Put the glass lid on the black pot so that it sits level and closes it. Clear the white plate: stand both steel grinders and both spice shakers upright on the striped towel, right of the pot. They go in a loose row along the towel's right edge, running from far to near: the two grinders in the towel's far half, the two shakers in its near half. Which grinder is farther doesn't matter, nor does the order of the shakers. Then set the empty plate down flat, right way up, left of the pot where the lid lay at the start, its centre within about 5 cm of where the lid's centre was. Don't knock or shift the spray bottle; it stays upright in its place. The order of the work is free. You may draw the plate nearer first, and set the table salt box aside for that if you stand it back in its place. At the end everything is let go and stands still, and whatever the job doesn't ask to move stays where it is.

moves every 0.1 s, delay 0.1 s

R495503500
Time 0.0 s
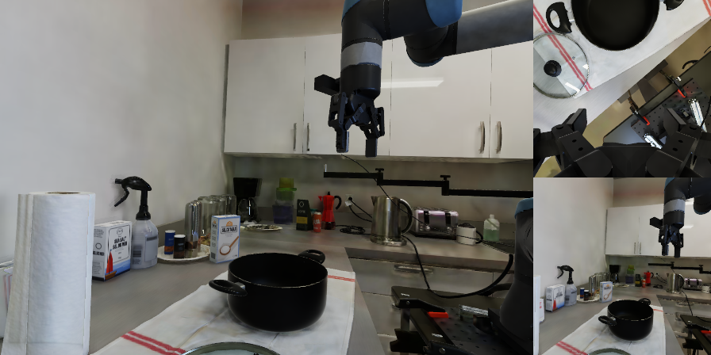C500 R544487371500600498581501559085

R482510500
R463522499500498500500
R444536495
R431550487500497499500
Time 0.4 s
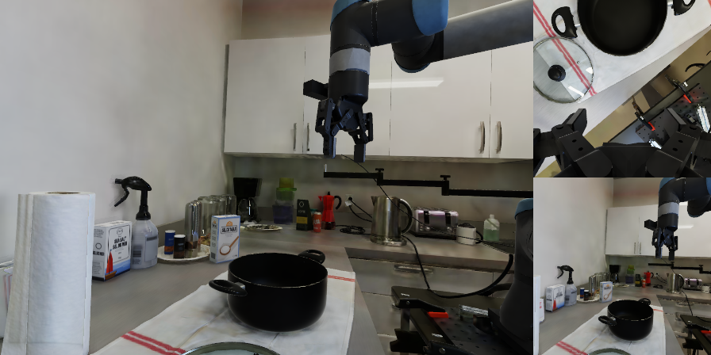C500 R536492372500600499580501559085

R423564476501497499500
R423575463501496499500
R428584452501496500500
R439587444500496500500
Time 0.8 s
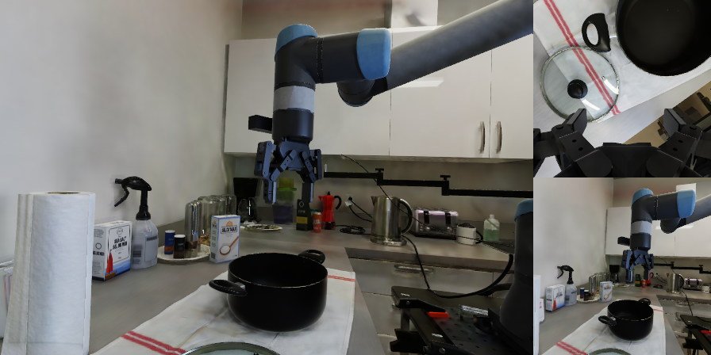C500 R509515363500600500578500563085

R452585442500497500500
R466576445500497499500
R479561454
R489540470
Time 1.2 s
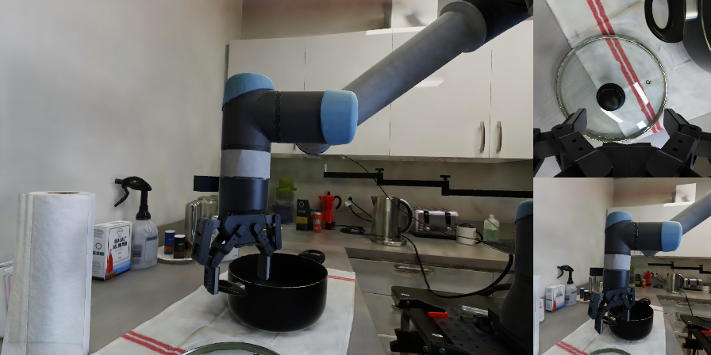C500 R491543343500600500575500566085

R496519486
R500506496
R501502499
R501502499
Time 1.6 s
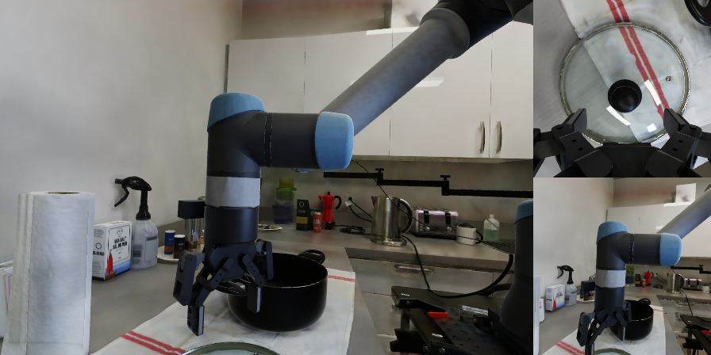C500 R489550338500600500575500566085

R501502499
R502502499
R502502499
R501501500
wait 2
R501507500
R501513500
R501517500
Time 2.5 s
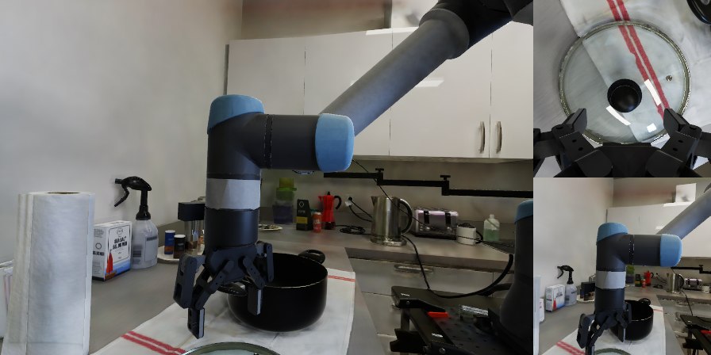C500 R490552338500600500575500566085

R501516500
R502516500
R502516500500499500473
R501515500500499500473
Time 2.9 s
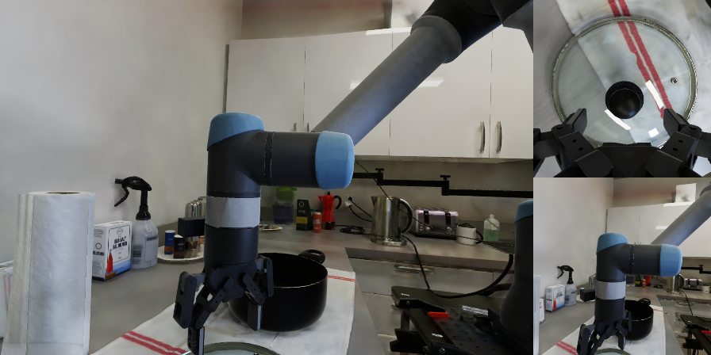C500 R490558337500600500575500566084

R500514500500500500476
R500512500500500500490
R501511500
R501507500
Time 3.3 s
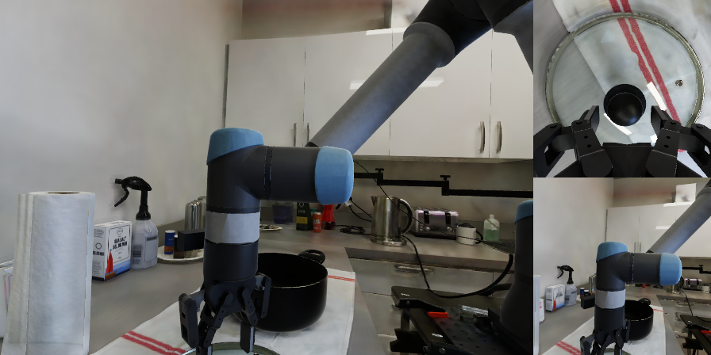C500 R490562337500600500575500567058

R501506500
R501505500
R501507500
R501506500
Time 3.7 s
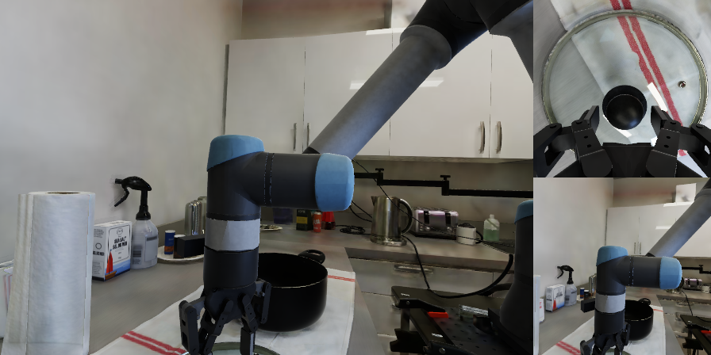C500 R490564337500600500575500567058

R501504500
R501502500
hold
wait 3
R500500500500500500460
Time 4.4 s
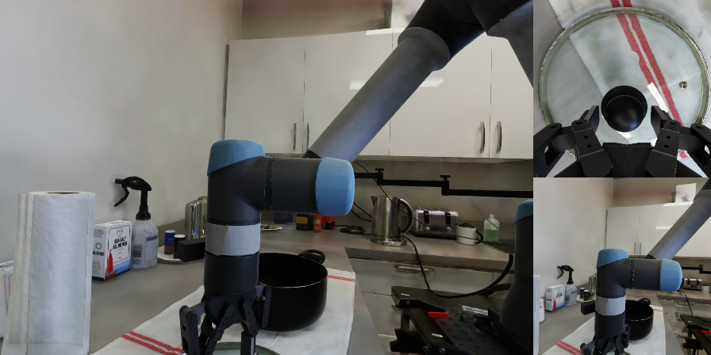C500 R490566337500600500574500567058

R500500500500500500460
R500500500500500500460
R500500500500500500460
R500500500500500500460
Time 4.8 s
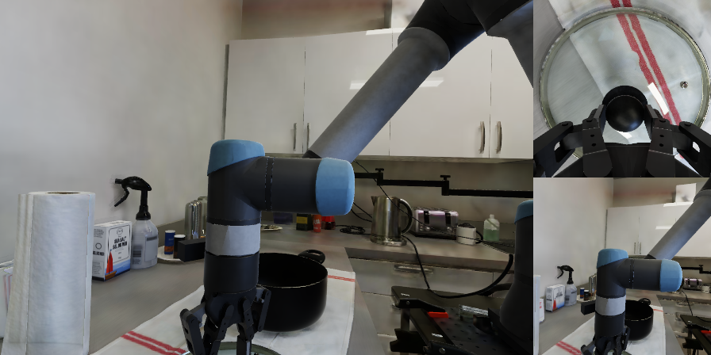C500 R490566337500600500574500567042

R500500500500500500460
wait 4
R500495497
R500490495
R500485492
R498484493
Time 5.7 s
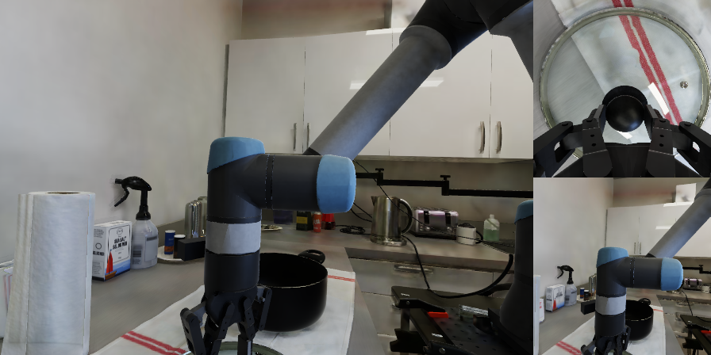C500 R491564336501600500574500567042

R497487496
R497492499
R497494500
R497494500
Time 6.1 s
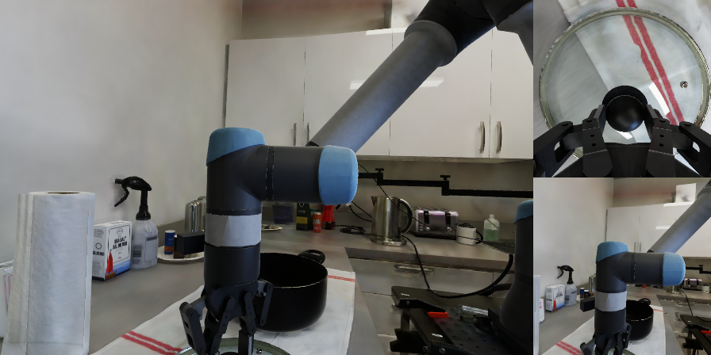C500 R491562335501600500574499567042

R497494500
R497495500
R498496500
R498498500
R499498500
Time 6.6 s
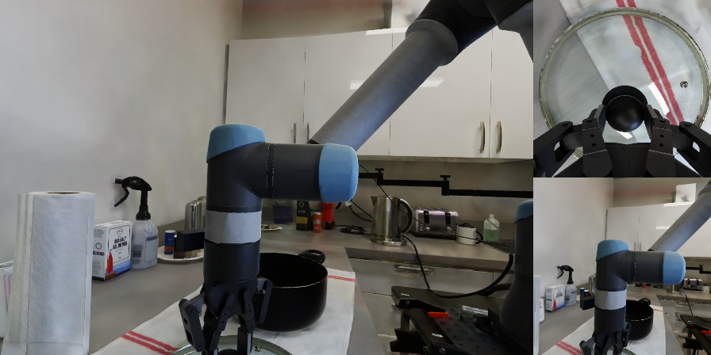C500 R490561335500600500574500567042

hold
hold
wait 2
R501481495500499501490
R508438484499495503490
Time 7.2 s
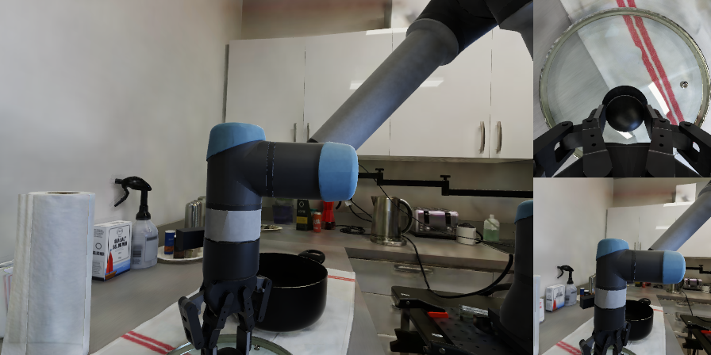C500 R490560335500600500574500567042

R517399475498492504490
R521404476498492504490
R513447487499496503490
R504485496
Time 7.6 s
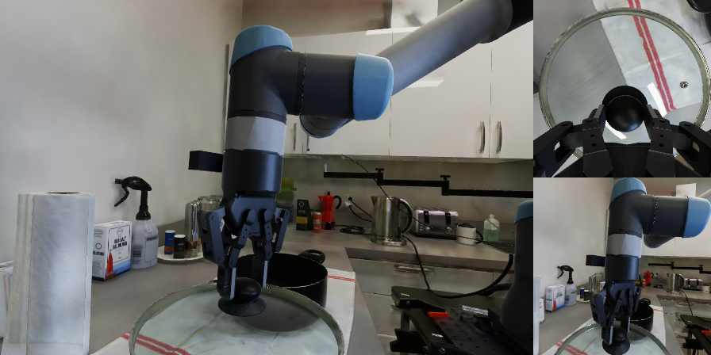C500 R496531328496600498569504572042

hold
hold
hold
R499501509
R496502535501501499490
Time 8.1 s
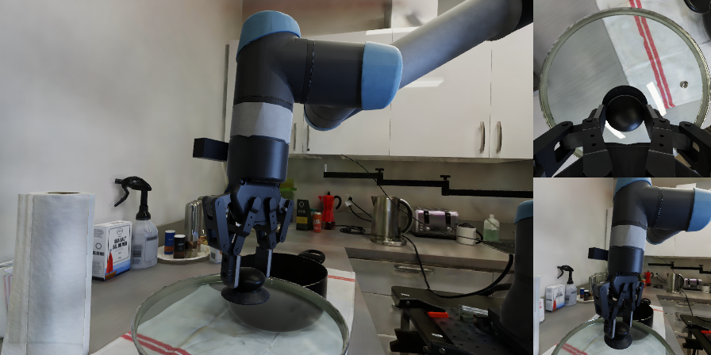C500 R496529327495600498568505573042

R494504571
R497505604501503498490
R507506624501504498490
R519506632501505497490
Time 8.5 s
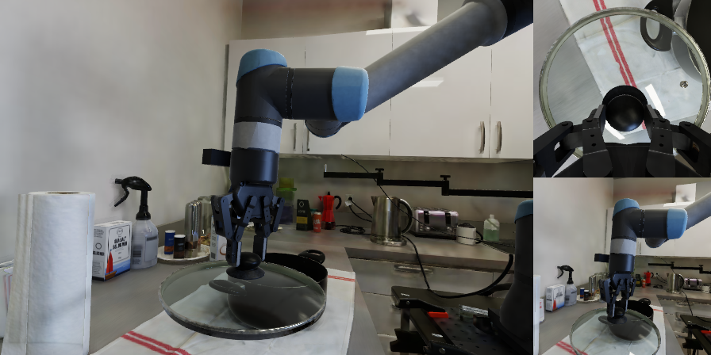C500 R495531354497600499570503571042

R530506628501504497490
R536506613500504498490
R537505588500503498490
R528504556
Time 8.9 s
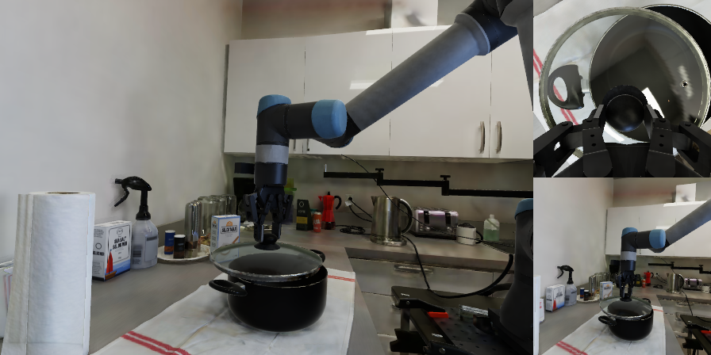C500 R505532397499600500574501568042

R514502525
R504501506
hold
hold
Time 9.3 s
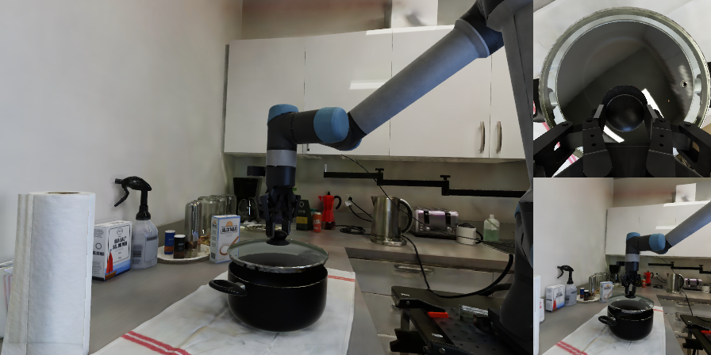C500 R510533407500600500574500567042

hold
R501504500
R502506500
R502508500
R502508499
R501509500
R501509500
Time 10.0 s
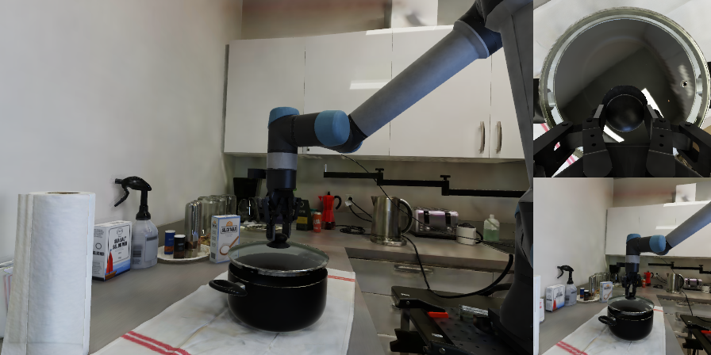C500 R510535407500600500574500567042

R501508500
R502507499
R502507499
R501507499
